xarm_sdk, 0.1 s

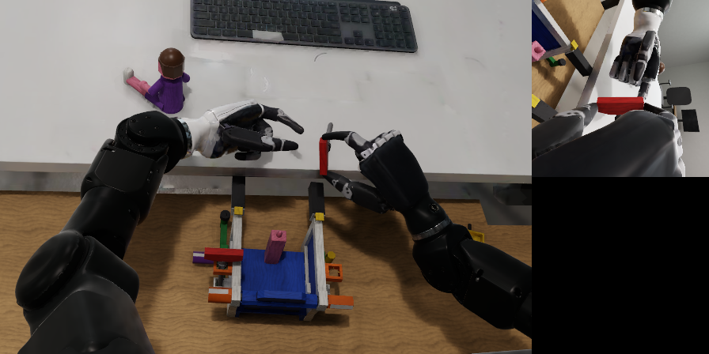R 496 7 86, 40 85 -35, 38 19 90, 50, tips -22 82 169, -24 148 176, -27 102 120, -46 104 116, -64 103 111. L 519 51 93, -27 -96 1, 92 -26 -30, 35, tips -6 88 165, -5 143 176, 7 99 121, 26 105 118, 44 109 116. Camera 8 192 713, 57 -13 -81, -2 -99 14
right.set_servo_cartesian([496.0, 7.2, 86.3, 111.1, -14.4, 149.4])
right.set_gripper_position(449)
right.move_thumb(-22.1, 81.8, 169.1)
right.move_index(-23.6, 147.9, 176.0)
right.move_middle(-27.0, 101.9, 120.4)
right.move_ring(-45.6, 104.1, 115.9)
right.move_little(-63.9, 102.5, 111.1)
left.set_servo_cartesian([519.0, 51.1, 92.9, -87.5, 72.4, 166.6])
left.set_gripper_position(316)
left.move_thumb(-5.7, 88.4, 165.1)
left.move_index(-5.0, 142.8, 175.8)
left.move_middle(6.6, 99.2, 121.5)
left.move_ring(25.7, 105.5, 118.1)
left.move_little(44.3, 108.6, 115.6)

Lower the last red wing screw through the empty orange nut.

right.set_servo_cartesian([480.7, -0.3, 100.2, 115.6, -21.7, 150.9])
right.set_gripper_position(2)
right.move_thumb(-22.1, 81.7, 169.1)
right.move_index(-23.6, 148.0, 176.0)
left.set_gripper_position(372)
left.move_thumb(-5.7, 88.8, 165.0)
left.move_index(-5.0, 142.2, 175.7)
left.move_little(44.3, 108.6, 115.7)
